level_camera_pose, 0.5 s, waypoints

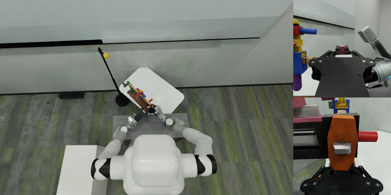R -2 1274 437, -66 25 70, 73 0 69, 24. L -14 1163 379, 71 -28 64, 67 0 -75, 11. Camera 1368, -2 93 38, 100 2 0
R499819359434525570573500569024 L497791345571472564567500425011

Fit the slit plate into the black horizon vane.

R499818359434526570573500568000 L497793345571472565567499426000
